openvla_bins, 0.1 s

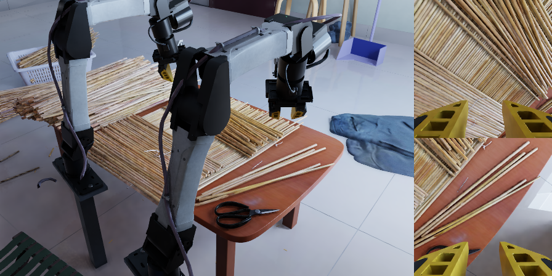R 190 -58 928, 7 59 81, 100 0 -9, 27. L -93 -190 1183, 22 76 61, 97 -14 -18, 30. Camera 671, 0 -85 -53

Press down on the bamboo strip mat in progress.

127 127 138 128 120 122 47 132 133 131 124 119 123 54
